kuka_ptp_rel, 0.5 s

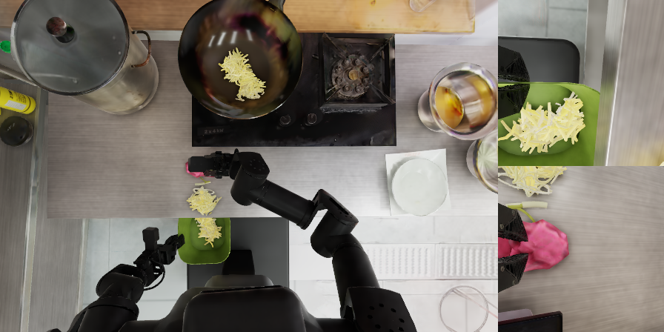R joints -27 -9 66 -86 13 49 44, 313 129 45, -2 48 -88, 100 2 -1, 16. L joints 46 42 -23 -96 53 12 6, 18 244 -80, 24 -29 -93, 0 -95 30, 2. Camera 299 0 1095, 1 -4 -100, 0 -100 4

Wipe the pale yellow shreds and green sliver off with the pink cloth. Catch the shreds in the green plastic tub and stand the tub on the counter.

R: PTP_REL {A1 6.39, A2 -3.53, A3 3.18, A4 -11.35, A5 0.22, A6 6.79, A7 -4.75}
R: GRIP(0.0)
L: GRIP(0.0)
